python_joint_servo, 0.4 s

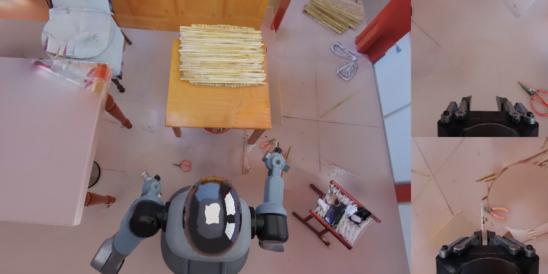R joints -73 76 39 111 105 32 67, 393 -398 376, 44 -27 -86, -68 52 -51, 8. L joints 98 -58 -24 -111 -76 19 -53, 188 361 261, 26 22 -94, 62 -79 -1, 45. Camera 48 17 1706, 29 2 -96, 6 -100 0
right.servo_j([-1.271, 1.328, 0.681, 1.929, 1.829, 0.561, 1.162])
right.gripper.move(0.008)
left.servo_j([1.716, -1.018, -0.423, -1.940, -1.330, 0.335, -0.927])
left.gripper.move(0.045)

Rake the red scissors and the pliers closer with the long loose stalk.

right.servo_j([-1.276, 1.340, 0.676, 1.901, 1.839, 0.549, 1.127])
right.gripper.move(0.000)
left.gripper.move(0.044)
